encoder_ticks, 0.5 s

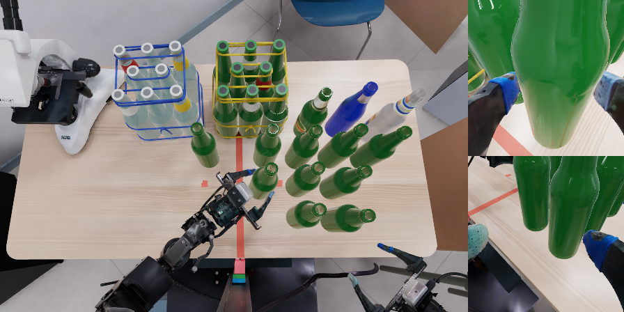R joints -33 67 -51 55 32 10 87, 86 -285 152, 70 66 -26, 69 -73 0, 92. L joints -7 -18 49 72 -11 -11 -13, 276 -61 118, 58 -78 -25, -80 -60 0, 64. Camera 155 -4 873, 25 2 -97, -1 -100 -2
1673,2810,1473,2673,2415,2163,3042,92,1970,1845,2601,2872,1919,1926,1905,64

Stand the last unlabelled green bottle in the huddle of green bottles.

1673,2810,1473,2673,2415,2163,3042,93,1955,1879,2609,2817,1931,1922,1857,23
